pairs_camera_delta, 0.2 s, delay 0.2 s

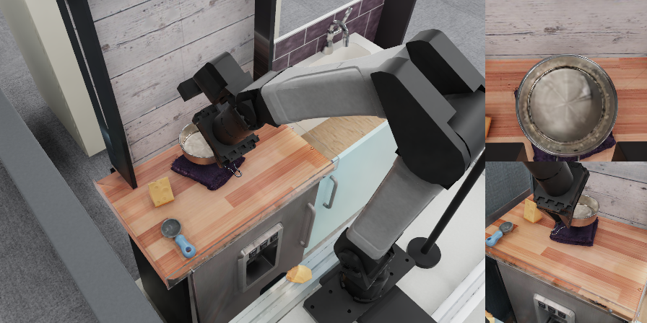R -32 -1 834, -34 18 92, 79 -48 39, 18. Camera 706, 0 -64 -77

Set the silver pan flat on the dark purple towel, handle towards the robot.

position x=+8 y=+22 z=+10 rotation rx=-3.0 ry=+1.2 rz=-1.7 grip=-18
